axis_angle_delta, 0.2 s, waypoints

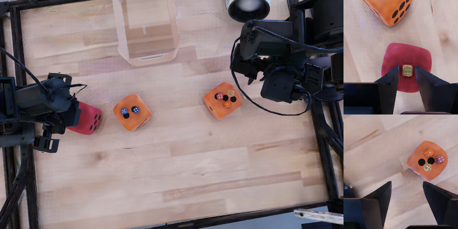R -7 -227 149, -23 12 -97, 44 90 0, 47. L -10 252 98, -8 -24 -97, -95 30 0, 23. Camera -97 -2 703, 9 0 -100, -14 -99 -1

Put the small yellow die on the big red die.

right position: 0.0 0.0 0.0; gripper: 4.8
left position: 0.0 0.1 0.9; rotation: -0.51 0.85 -0.14 0.3; gripper: 2.2
